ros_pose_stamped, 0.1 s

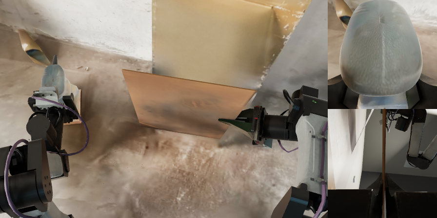R 362 -64 247, -4 95 -32, -98 -11 -17, 2. L 376 409 83, 94 33 -11, 33 -94 0, 63. Camera 3 -18 1029, 40 12 -91, 28 -96 0
right_pose: {position: {x: 0.3622, y: -0.0642, z: 0.2471}, orientation: {x: -0.637, y: 0.504, z: 0.383, w: 0.440}}
right_gripper: {position: 0.0020}
left_pose: {position: {x: 0.3758, y: 0.4092, z: 0.0825}, orientation: {x: -0.735, y: -0.125, z: -0.657, w: 0.111}}
left_gripper: {position: 0.0628}

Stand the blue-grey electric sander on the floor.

right_pose: {position: {x: 0.3598, y: -0.0667, z: 0.2174}, orientation: {x: -0.641, y: 0.526, z: 0.392, w: 0.398}}
right_gripper: {position: 0.0000}
left_pose: {position: {x: 0.3754, y: 0.4222, z: 0.1094}, orientation: {x: -0.680, y: -0.125, z: -0.707, w: 0.149}}
left_gripper: {position: 0.0221}
